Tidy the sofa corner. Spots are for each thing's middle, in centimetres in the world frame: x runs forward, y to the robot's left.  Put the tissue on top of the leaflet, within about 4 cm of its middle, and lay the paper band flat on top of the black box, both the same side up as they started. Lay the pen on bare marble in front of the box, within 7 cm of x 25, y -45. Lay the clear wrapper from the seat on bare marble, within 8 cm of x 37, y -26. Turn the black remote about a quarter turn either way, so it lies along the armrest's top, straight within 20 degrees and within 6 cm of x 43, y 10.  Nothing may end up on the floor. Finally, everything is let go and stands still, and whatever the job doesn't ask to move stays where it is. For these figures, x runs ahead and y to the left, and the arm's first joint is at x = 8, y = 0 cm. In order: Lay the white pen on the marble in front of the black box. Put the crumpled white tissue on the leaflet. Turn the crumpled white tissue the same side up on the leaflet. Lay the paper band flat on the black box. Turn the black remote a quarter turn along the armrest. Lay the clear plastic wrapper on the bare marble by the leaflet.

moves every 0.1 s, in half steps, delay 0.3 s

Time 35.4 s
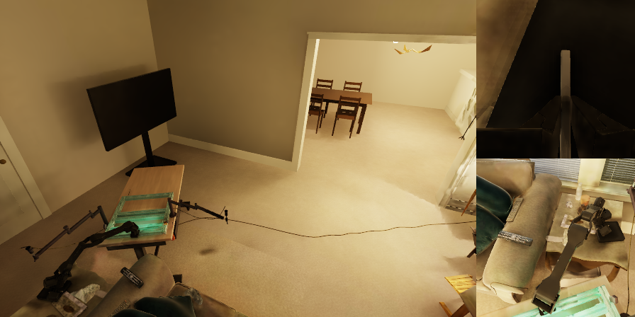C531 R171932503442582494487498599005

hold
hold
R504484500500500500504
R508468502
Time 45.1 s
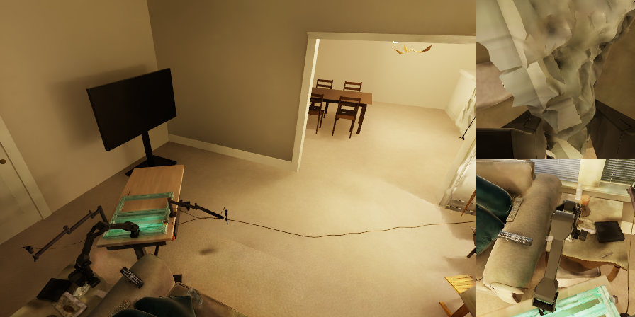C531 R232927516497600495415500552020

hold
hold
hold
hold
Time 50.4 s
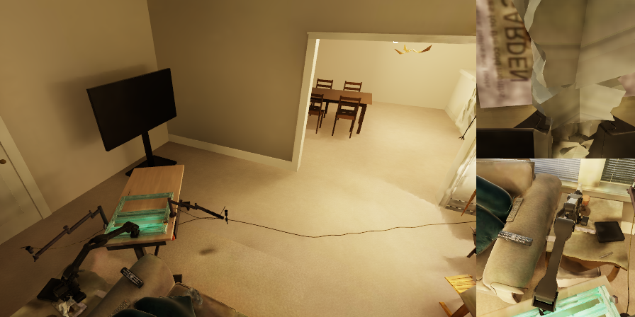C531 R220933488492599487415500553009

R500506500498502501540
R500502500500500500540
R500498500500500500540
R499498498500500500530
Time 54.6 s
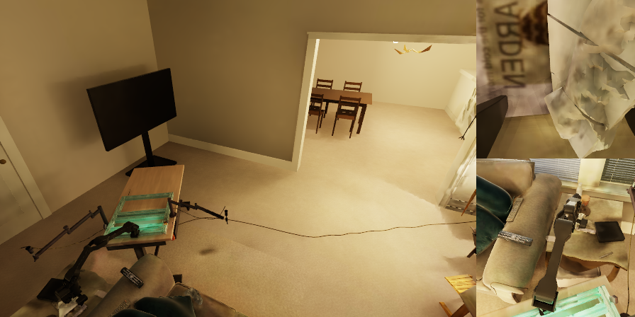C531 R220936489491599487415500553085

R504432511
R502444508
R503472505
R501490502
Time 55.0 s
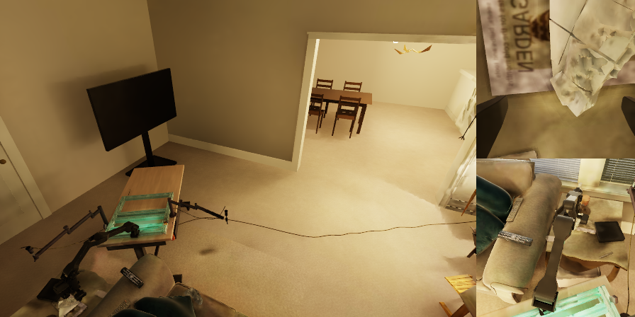C531 R221922490491599487416500553085

hold
hold
hold
hold
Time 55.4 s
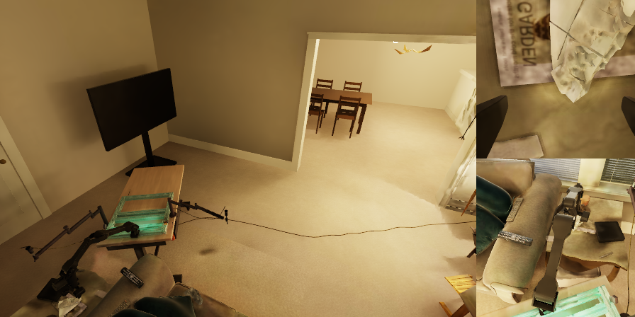C531 R221918491491599487416500553085

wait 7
R502504504491502509500
R504506507483502519500
R505514513467504532500
R506518519454506541500
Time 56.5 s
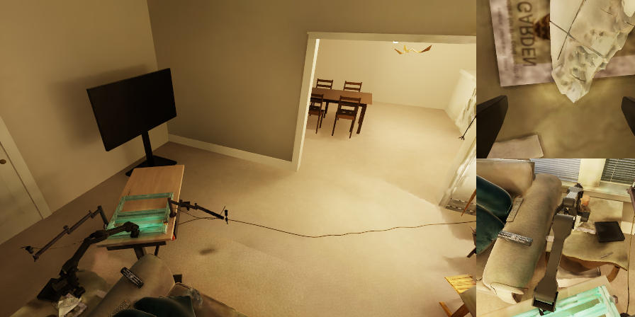C531 R221918491490598485416499553085

R507524526442512548500
R511524528436514549500
R510522526438516541500
R508516523441514535500
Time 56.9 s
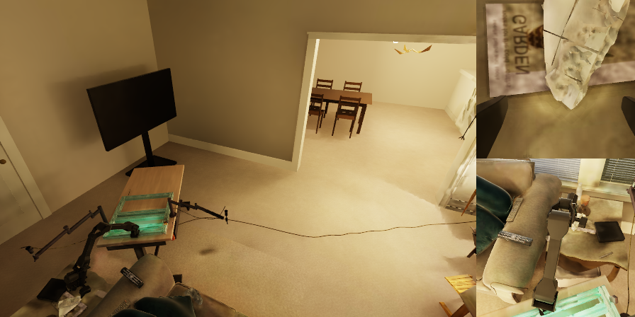C531 R222923495463584459419492558085

R507512517458510523500
R504506511470508516500
R502502504486504508500
R500502504495502503500
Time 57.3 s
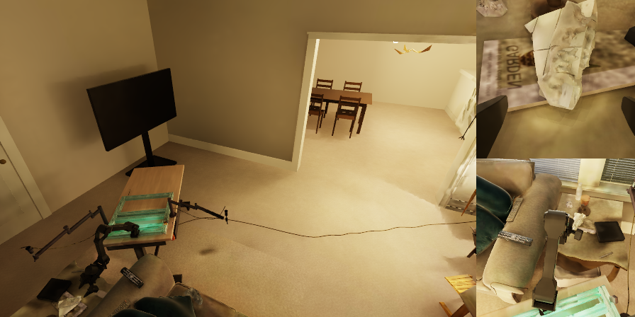C531 R224926499441549437426498567085

hold
hold
hold
hold
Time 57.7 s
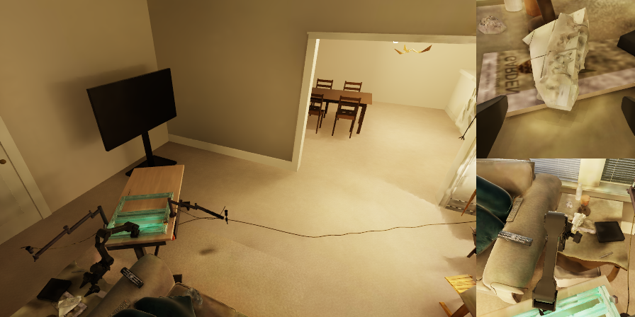C531 R224927499438544435427498569085

R488510486
R477522471
R468528463
R466530459
R472522465
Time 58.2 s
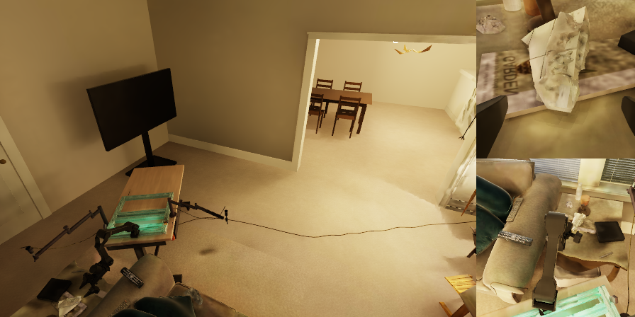C531 R222929497437544436428499569085

R479516475
R482514480
R483514482
R489506488
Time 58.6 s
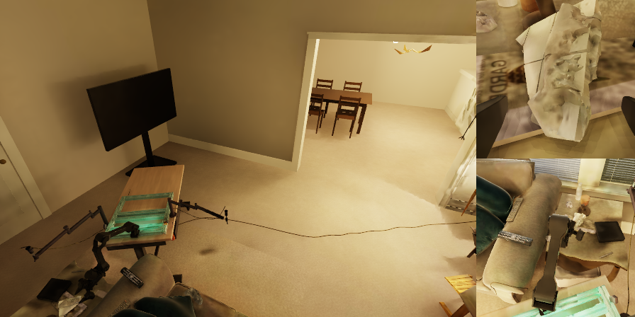C531 R216934491438544435428499569085

R496502497
R500498500500500500494
R502502499500500500494
R501500497500500500489
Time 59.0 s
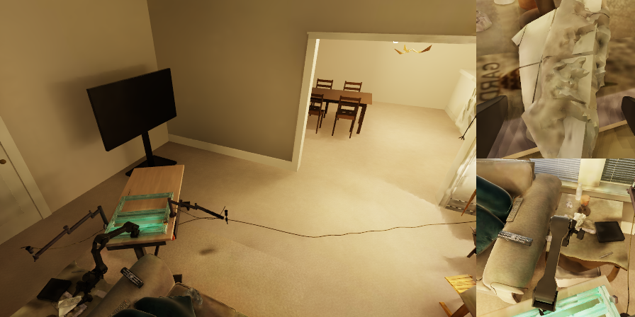C531 R214936488438544436428499569085

R500500500500500500489
R500500500500500500489
R500500500500500500489
R500500500500500500494
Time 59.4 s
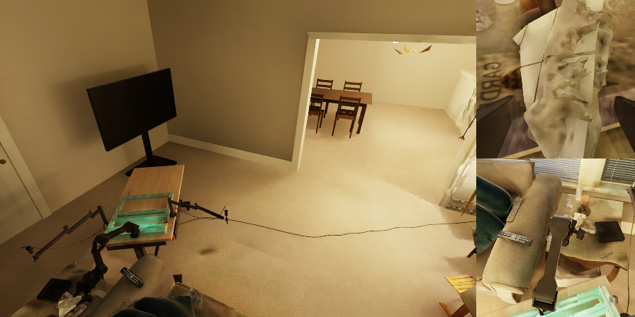C531 R214936488438545435428499569064

R500500500500500500489
R500498500500500500489
R500500500500500500489
R500500500500500500489
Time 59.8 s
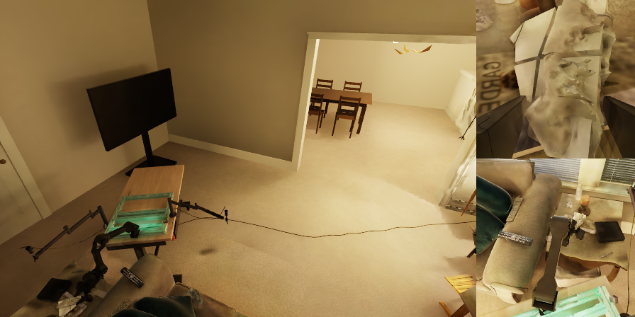C531 R214936488438545435428499569048

R500498500500500500489
R500500500500500500489
R500500500500500500489
R500500500500500500494
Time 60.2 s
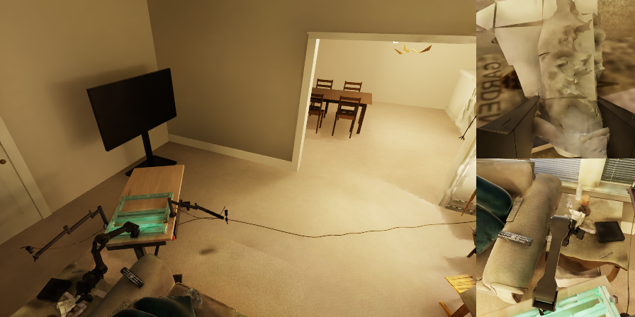C531 R214936488438545435428499569036

R500500500500500500489
R500500500500500500494
R500500500500500500494
R504484503500500500494
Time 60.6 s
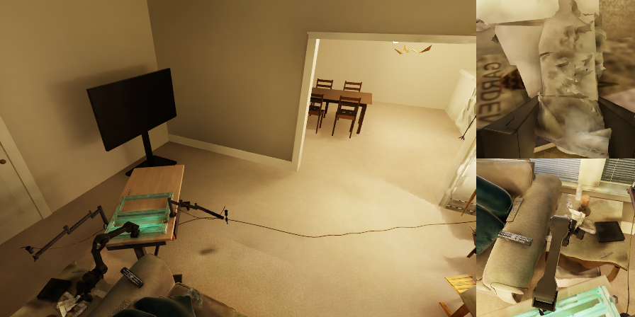C531 R214936488438545435428499569034

R506468506500500500505
R508446510
R509436511
R509444511
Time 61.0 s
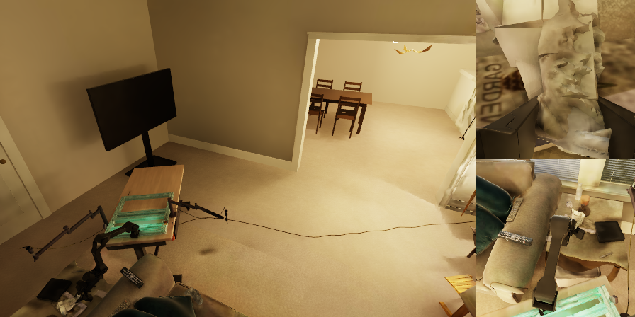C531 R215933489438545435428499569034

R507456508
R503480505
R501494502
hold
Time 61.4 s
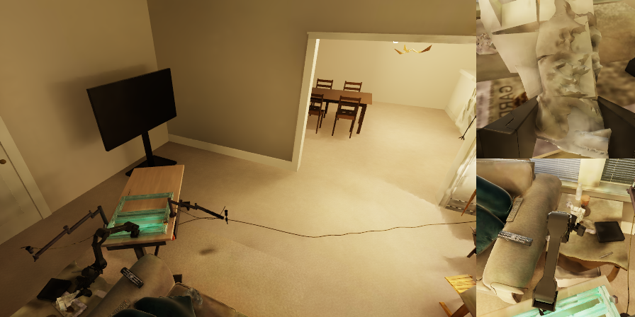C531 R216922490438544435427499569034

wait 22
R500494500508494510500
R497488499515490519500
R497474495527482537500
R497468495536474549500
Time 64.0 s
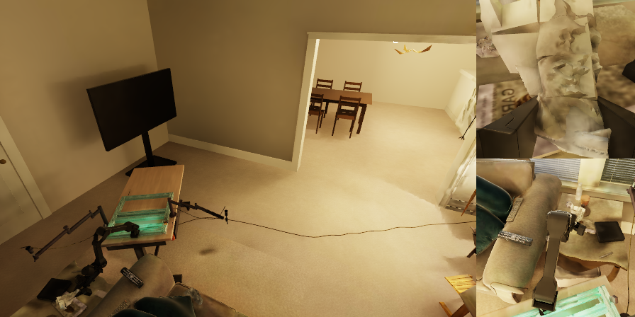C531 R216921491438545435427497568034

R497462495544470560500
R494456494546468563500
R494454494550470566500
R496456493551470568500
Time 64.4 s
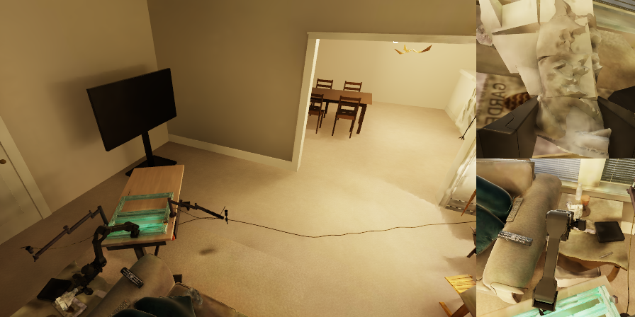C531 R215915490437541434423460549034

R495460491551472568500
R493464492550472566500
R492468490551474568500
R492472490551474568500
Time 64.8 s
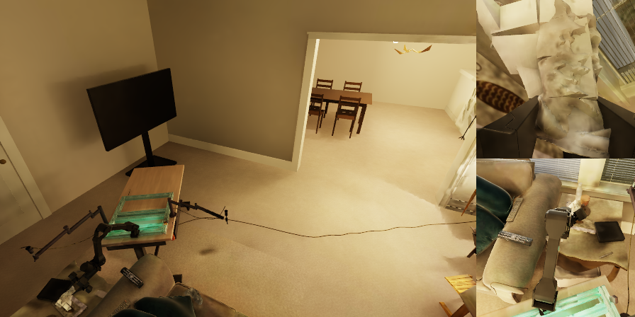C531 R214907488436536432444418509034

R491478489552476570500
R493482488554476569500
R492486486553478567500
R491492487553478567500
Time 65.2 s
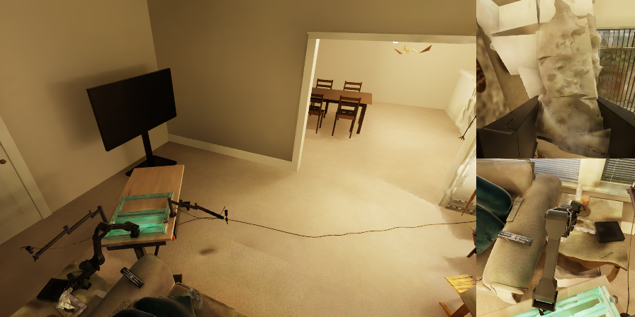C531 R213902486435531431488406469034

R490496485552480570500
R491498484554480569500
R490506485554482569500
R489510483551484568500
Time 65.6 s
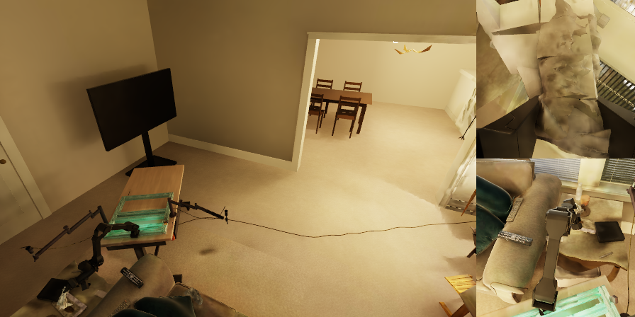C531 R211900483435527430536429439034

R490524485546486559500
R489534483539490549500
R491536487527494536500
R493534488520496528500
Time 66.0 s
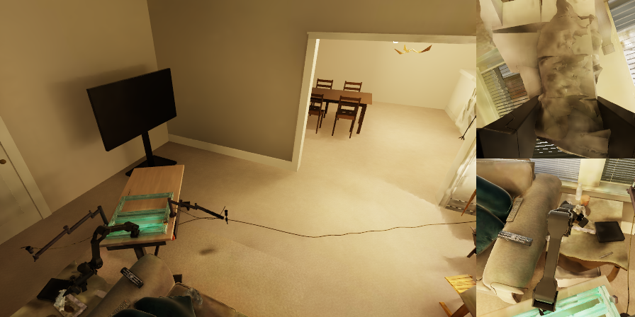C531 R209903480433523429567478430034

R496518493509498513500
R498504496
hold
hold
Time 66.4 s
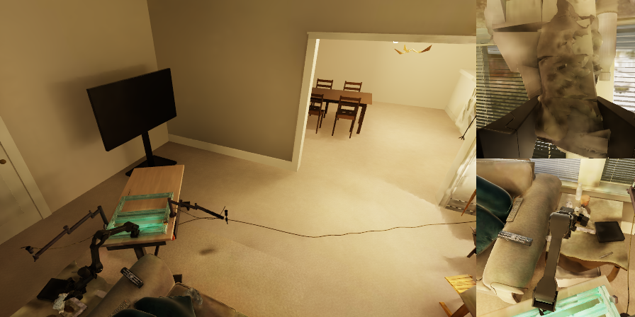C531 R208910478433522429573502432034

hold
hold
hold
hold
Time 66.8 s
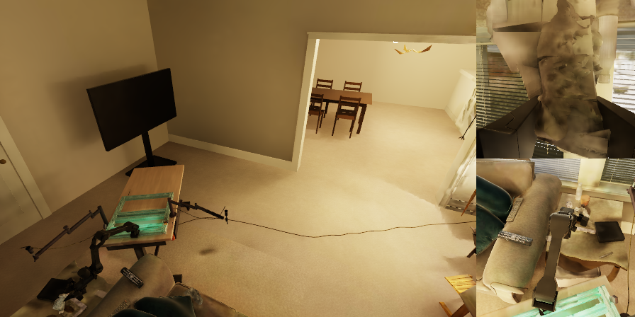C531 R208910478433521429573501431034

hold
R501514502
R501528502
R508532514
R514524525
R517522532502500499500
R518522533504500498500
R518522533508500493500
